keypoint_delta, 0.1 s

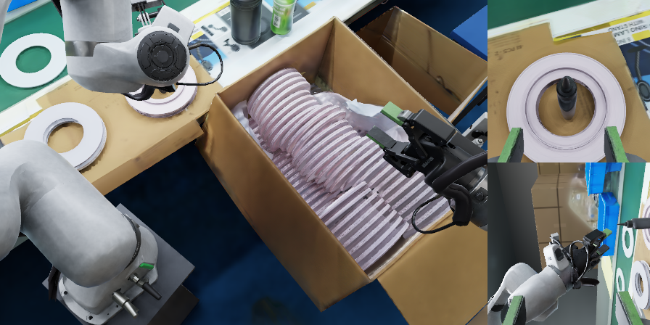R 230 545 329, -72 0 69, 0 100 0, 72. L -200 666 562, -26 75 61, 93 1 38, 66. Camera 863, 0 91 42, 100 0 0

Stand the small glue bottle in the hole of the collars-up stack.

done
